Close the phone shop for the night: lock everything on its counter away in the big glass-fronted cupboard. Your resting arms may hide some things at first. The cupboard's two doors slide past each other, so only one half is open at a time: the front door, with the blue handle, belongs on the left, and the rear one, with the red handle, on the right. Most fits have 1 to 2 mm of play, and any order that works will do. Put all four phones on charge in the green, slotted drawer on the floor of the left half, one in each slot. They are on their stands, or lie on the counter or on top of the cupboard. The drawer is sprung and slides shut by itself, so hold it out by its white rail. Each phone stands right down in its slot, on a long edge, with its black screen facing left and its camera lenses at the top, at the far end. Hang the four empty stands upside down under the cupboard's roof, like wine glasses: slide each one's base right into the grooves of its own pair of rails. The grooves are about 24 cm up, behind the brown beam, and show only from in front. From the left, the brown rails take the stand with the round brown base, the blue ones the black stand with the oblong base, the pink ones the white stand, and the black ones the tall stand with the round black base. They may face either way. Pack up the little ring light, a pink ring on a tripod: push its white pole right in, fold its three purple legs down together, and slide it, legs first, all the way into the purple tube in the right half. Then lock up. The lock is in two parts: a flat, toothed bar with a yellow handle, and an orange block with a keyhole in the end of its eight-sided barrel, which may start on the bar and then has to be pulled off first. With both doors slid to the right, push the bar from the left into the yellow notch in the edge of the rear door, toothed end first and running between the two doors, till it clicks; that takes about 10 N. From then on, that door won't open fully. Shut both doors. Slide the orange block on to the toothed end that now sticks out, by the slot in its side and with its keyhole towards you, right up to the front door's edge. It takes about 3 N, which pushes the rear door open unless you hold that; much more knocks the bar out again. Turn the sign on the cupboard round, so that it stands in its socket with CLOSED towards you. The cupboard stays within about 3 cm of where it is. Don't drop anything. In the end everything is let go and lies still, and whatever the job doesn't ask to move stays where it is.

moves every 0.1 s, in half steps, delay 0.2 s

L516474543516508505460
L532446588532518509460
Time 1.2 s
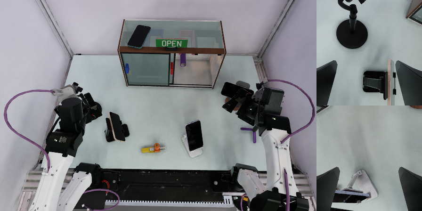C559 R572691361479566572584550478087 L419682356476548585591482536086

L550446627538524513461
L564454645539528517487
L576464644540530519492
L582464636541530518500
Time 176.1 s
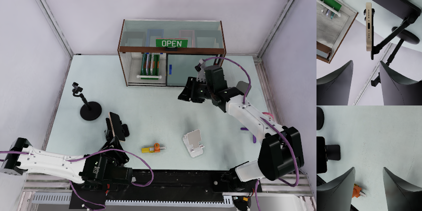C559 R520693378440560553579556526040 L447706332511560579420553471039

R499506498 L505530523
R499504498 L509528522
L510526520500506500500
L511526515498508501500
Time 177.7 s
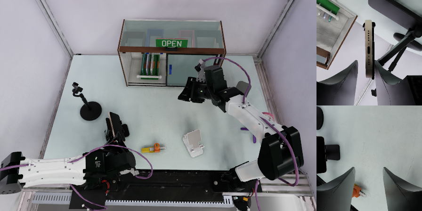C559 R520694378440560552579556526040 L448713340509559580419552471017

L501506497498502501491
L501506497497500499491
L501504497
L501504497
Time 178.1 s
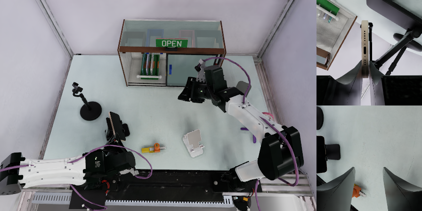C559 R520694378440560552579556526040 L448713340510559580419552472009

L501504497
hold
R471484501480512508500 L491492497497500503491
R442468501459524517500 L482480495498500507491
R399446506447532525500 L487466493496506508491
R368428508444534530500 L498452492494512508491
R361430499444532528500 L514428506497512490491
R364442494443532526500 L527404521504512472491
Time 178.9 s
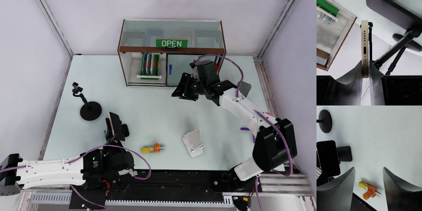C559 R511690380439564547576564512040 L447713340511561578419551472009

R379456490448530521500 L531388545513502454491
R391466486455526518500 L535378558517496442491
R403472499470522518500 L544376574520486429491
R412474513485516517500 L554374586519480419491
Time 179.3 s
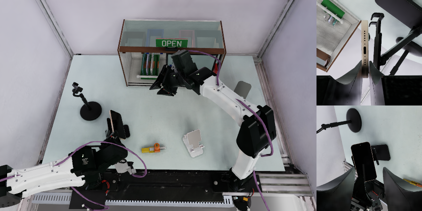C559 R488681380435566538567573490040 L448706341521563575426560470009

R438504515488512510500 L564380597520478410491
R459528515489508504500 L570384604520476404491
R478522511492506500500 L566400605519472400491
R485504511497506503500 L562408604520470397491
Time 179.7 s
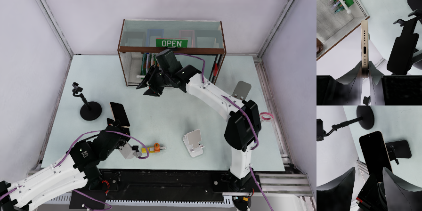C559 R475682380433566533563574479040 L452700352528556578450577462009

R488482508502504506500 L549414602523468399491
R489472505504504507500 L539416599525466400491
R489470505504504507500 L522418590531462404491
R489470505504504507500 L508428579531462411491
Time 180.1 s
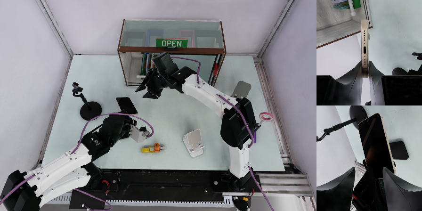C559 R474688380435569531565572475040 L458700364533548581486587454009

R491472505504504507500 L498430566534464414491
R493478504506502505500 L490422562536464415491
R497486503 L500412552539472417491
R501490502 L508404546541480418491
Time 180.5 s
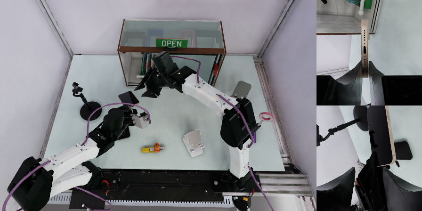C559 R473686381434568532563574475040 L459702373533535588523587457009

R503492501 L512414538537484432491
R502494499 L511426530533488444491
R502494499 L510430524527490460491
R502494499 L504430520526492469491
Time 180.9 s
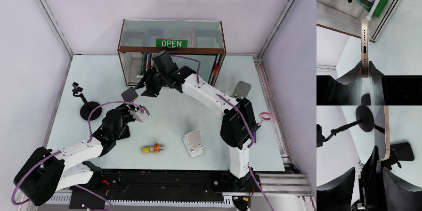C559 R472685381434567533562574475040 L460701377533521592549580465009

R501494497 L501430516524492476491
R501496497 L497432516523492480491
R501496497 L498440513520492483491
R502496499 L496442514521492485491
